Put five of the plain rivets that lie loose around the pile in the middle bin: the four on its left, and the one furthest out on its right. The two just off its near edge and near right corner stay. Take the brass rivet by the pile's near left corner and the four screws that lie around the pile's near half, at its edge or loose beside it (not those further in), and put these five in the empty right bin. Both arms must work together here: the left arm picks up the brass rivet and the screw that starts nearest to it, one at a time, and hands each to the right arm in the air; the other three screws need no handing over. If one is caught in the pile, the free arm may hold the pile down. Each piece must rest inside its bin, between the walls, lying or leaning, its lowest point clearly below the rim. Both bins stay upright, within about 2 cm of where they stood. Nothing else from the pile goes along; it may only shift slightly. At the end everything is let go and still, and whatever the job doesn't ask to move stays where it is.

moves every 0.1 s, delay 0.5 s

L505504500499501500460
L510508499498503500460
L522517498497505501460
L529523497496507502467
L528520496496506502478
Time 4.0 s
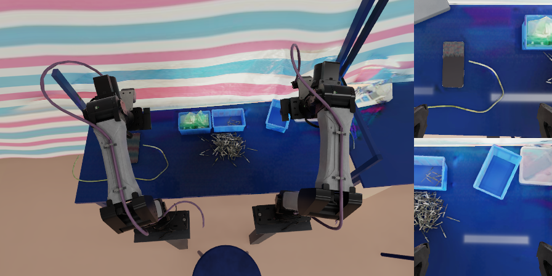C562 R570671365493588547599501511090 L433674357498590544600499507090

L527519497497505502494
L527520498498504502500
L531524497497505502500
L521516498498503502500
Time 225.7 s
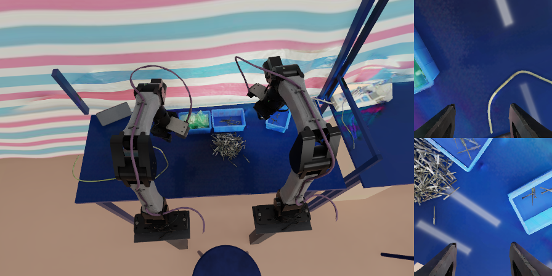C562 R551697380493599513575497566044 L460711366515599493467498406044

done
